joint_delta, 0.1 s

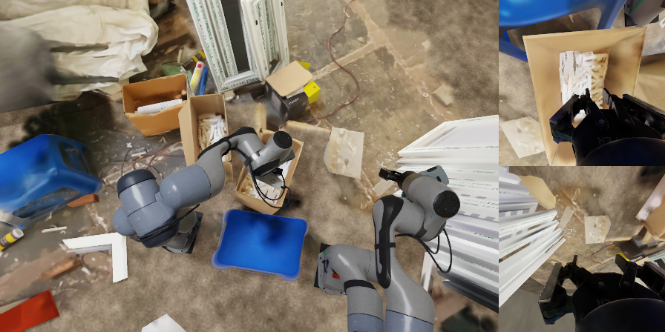R joints -2 -64 -8 -160 -3 126 -5, 347 -434 403, 48 1 -88, 1 100 2, 88. L joints -3 -12 -46 -135 -9 118 -34, 279 51 225, -10 13 -99, 16 98 11, 37. Camera -52 33 1444, 27 7 -96, 24 -97 0

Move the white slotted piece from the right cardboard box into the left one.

L507541486467534564473501
